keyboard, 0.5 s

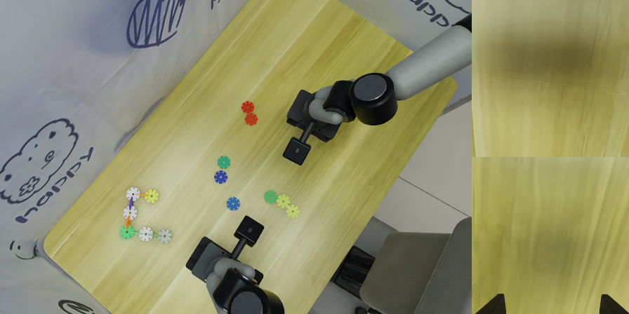R 165 755 216, 3 100 -3, -87 4 48, 47. L -17 755 -82, 2 100 0, 85 -2 -53, 89. Camera 875, 0 98 19, 100 0 0

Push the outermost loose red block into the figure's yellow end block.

R> a17 f10 w14 k1 q5 z2 L> a20 f5 w19 e2 l1 x1
